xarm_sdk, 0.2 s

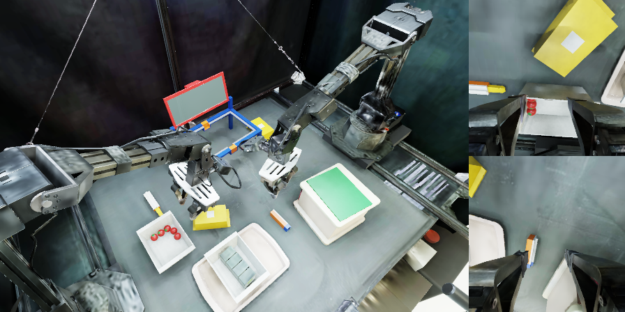R -4 -64 77, -11 11 -99, 24 -96 -14, 46. L 90 177 94, -2 29 -96, -99 -13 -2, 46. Camera -246 265 681, 53 -38 -76, -59 -81 0
right.set_servo_cartesian([-3.9, -63.5, 76.5, -171.9, 4.7, 14.9])
right.set_gripper_position(616)
left.set_servo_cartesian([89.9, 177.0, 93.6, -179.0, 16.7, -82.3])
left.set_gripper_position(613)

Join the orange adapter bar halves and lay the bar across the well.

right.set_servo_cartesian([-14.2, -45.6, 75.3, -175.5, 13.6, 7.8])
right.set_gripper_position(618)
left.set_servo_cartesian([110.0, 184.2, 96.1, -178.9, 14.9, -71.2])
left.set_gripper_position(626)
